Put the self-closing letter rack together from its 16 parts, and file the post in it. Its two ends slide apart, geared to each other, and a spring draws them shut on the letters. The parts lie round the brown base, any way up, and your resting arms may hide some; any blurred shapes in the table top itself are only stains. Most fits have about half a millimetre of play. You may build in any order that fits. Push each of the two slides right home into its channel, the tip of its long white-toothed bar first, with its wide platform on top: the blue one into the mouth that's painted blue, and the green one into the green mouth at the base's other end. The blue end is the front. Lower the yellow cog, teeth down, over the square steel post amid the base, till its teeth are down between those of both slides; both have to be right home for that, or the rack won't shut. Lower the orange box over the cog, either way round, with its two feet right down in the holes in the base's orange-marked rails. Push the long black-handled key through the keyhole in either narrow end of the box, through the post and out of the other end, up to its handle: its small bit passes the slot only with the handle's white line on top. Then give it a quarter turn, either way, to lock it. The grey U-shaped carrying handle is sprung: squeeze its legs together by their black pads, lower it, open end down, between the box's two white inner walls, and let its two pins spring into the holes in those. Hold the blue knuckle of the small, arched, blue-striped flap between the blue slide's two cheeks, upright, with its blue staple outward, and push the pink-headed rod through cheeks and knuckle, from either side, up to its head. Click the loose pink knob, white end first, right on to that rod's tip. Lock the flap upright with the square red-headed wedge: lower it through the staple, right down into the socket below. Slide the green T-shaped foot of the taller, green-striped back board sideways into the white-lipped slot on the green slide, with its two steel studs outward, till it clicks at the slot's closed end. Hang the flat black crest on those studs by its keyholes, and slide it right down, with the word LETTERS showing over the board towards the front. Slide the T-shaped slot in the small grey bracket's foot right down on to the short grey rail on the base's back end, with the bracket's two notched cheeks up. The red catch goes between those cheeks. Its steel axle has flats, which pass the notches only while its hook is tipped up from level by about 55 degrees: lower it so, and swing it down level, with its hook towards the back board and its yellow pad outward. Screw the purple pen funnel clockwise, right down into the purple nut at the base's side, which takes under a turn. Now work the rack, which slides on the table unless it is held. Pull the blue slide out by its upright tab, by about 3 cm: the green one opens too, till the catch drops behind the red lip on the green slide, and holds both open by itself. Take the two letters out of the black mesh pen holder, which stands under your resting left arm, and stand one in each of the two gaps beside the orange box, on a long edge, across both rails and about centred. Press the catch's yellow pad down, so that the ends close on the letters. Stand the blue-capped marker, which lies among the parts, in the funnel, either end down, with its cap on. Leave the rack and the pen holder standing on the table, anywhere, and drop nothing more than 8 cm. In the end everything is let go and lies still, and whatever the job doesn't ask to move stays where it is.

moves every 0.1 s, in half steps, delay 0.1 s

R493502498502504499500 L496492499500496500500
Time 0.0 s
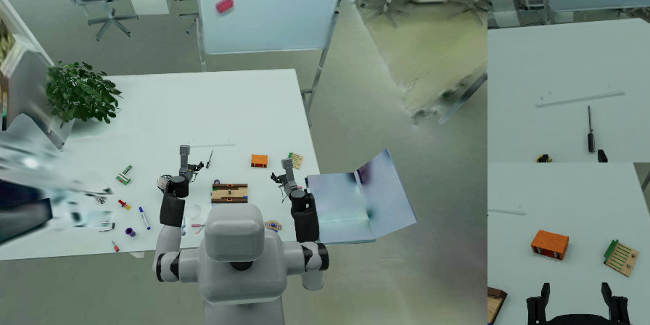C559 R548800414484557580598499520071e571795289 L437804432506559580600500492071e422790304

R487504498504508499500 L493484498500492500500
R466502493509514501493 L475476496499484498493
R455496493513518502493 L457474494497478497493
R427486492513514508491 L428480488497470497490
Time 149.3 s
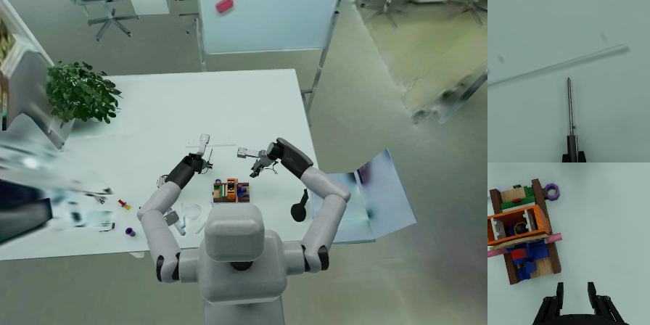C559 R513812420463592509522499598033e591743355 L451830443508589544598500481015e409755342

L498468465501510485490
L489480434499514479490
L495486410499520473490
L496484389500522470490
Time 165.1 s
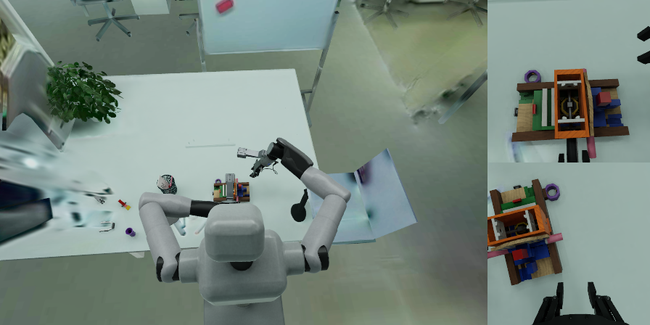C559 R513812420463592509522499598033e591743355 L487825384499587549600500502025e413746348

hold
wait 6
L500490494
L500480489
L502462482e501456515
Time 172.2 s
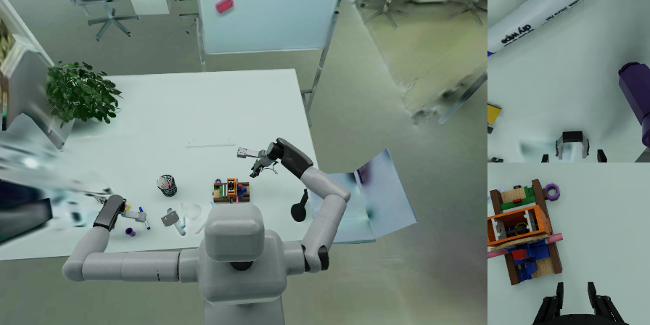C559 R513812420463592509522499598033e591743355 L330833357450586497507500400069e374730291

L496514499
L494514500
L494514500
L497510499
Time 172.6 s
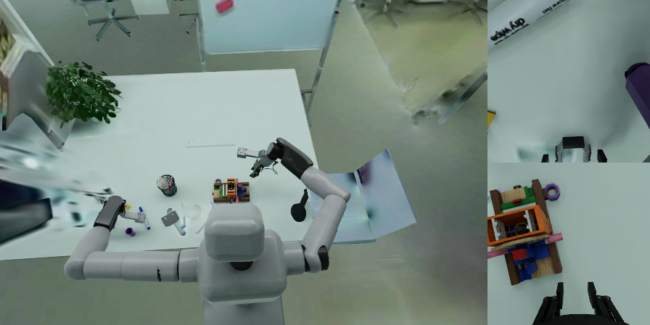C559 R513812420463592509522499598033e591743355 L328836357450586497507500400069e374731292

L500506500
hold
L503500501499500498460
L503500501499500498460
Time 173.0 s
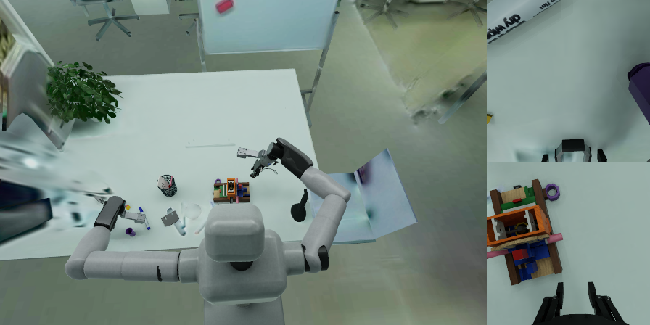C559 R513812420463592509522499598033e591743355 L328836356450586496507500400058e374732293

L501500502502500499460
L501500502502500499460
L500500500499500498460
L500500500499500498460
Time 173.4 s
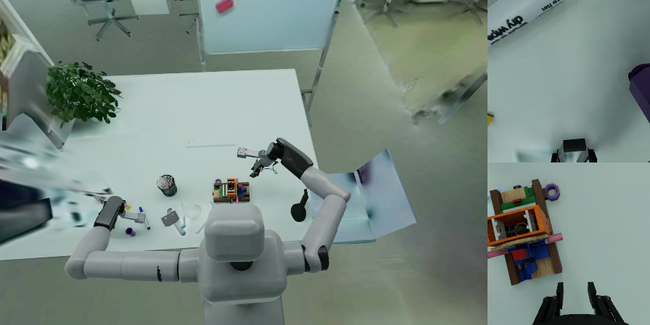C559 R513812420463592509522499598033e591743355 L328836357450587497507500400044e374732293

hold
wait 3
L500488500
L500476500
L498460501
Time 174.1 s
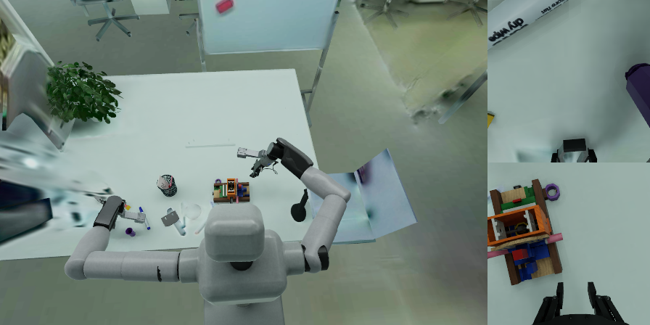C559 R513812420463592509522499598033e591743355 L329835356451587497507500400044e374731292

L498450501499500498490
L511446507501500491490
L522448509503498484490
L551446518503500478490
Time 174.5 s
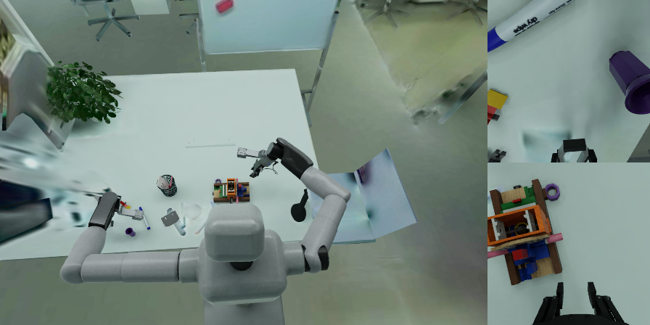C559 R513812420463592509522499598033e591743355 L331827357456590496507499400044e374728289

L573442525503500473490
L596442535504502469490
L605444537504502469490
L614448539504500471490
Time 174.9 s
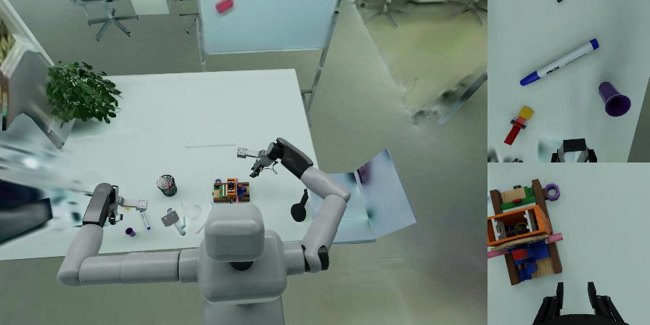C559 R513812420463592509522499598033e591743355 L349816362476597497507498400044e374726287

L616454539504500471490
L621460541504502469490
L619462540502502471490
L621464539501502472490
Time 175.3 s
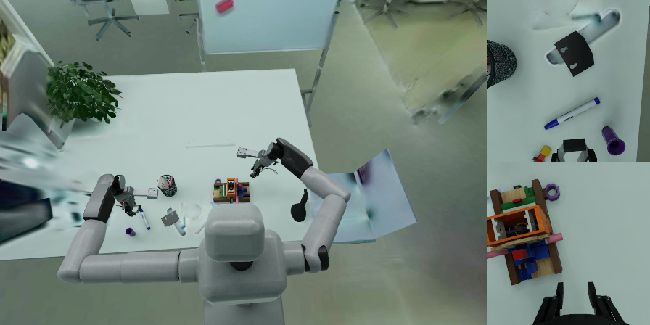C559 R513812420463592509522499598033e591743355 L373808369499600500507500400044e374725289

L625458544501502472490
L630458549502504471490
L626466544502504471490
L622478537502502471490
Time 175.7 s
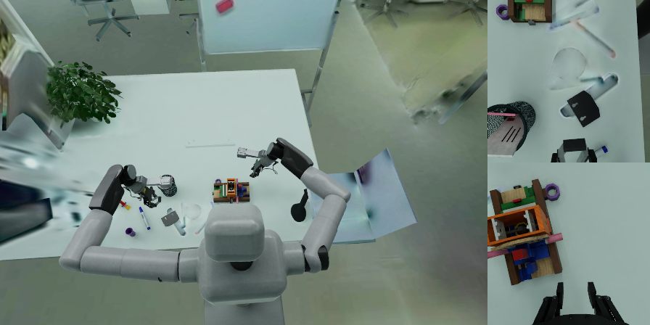C559 R513812420463592509522499598033e591743355 L400801377521598500506499400044e374722297

L622480537502502471490
L623484534501502472490
L624486536501502472490
L624490536501502472490
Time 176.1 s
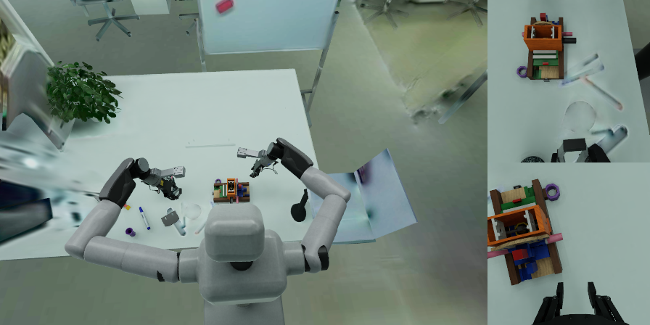C559 R513812420463592509522499598033e591743355 L426797385542591502505500400044e376722306

L624492536501502472490
L625496533501502472490
L625500533502502470490
L620506531502502470490
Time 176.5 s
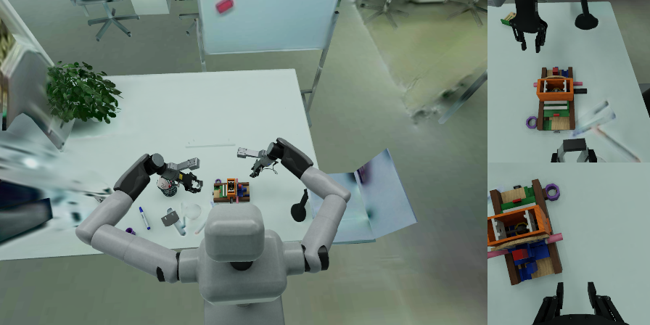C559 R513812420463592509522499598033e591743355 L452794393561579503505500400044e380724317

L610512528500502470490
L598516524499502473490
L587522524499502475490
L571528519500502477490
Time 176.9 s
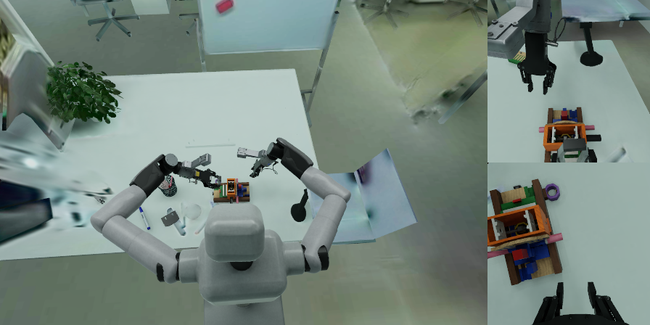C559 R513812420463592509522499598033e591743355 L474795399576564503504500400044e386730328

L559532515501500478490
L539536509500500483490
L527536503499500485490
L511528502498500490490
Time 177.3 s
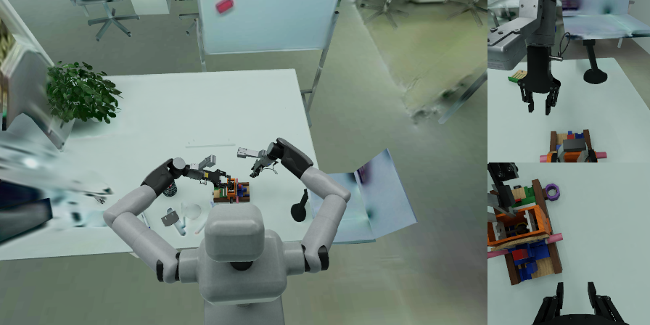C559 R513812420463592509522499598033e591743355 L486801402586551503503501400044e391737333

L504522499
L500510500
L500504500
hold
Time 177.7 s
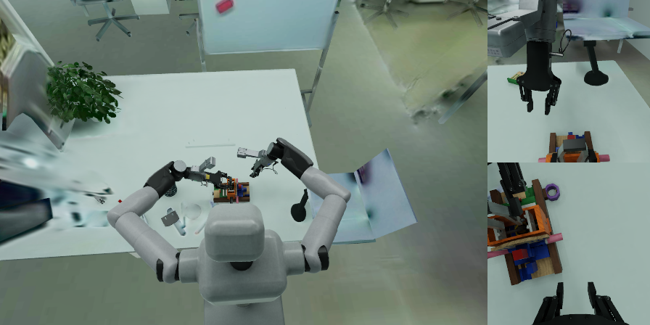C559 R513812420463592509522499598033e591743355 L486804402587550503503500400044e393740334

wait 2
L499508498
L501512497
L501516497
L499518498
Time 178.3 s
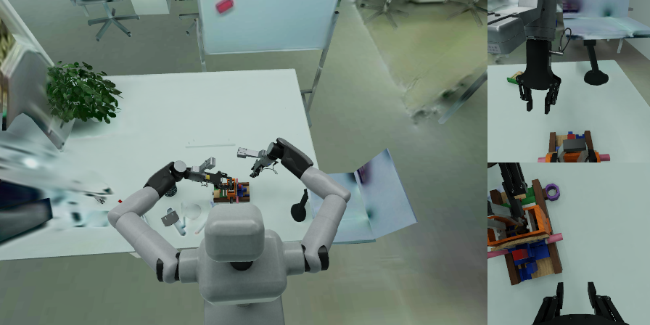C559 R513812420463592509522499598033e591743355 L486805402587549503503500400044e393740334

L497516499
L498514501
L500516500
L500514500
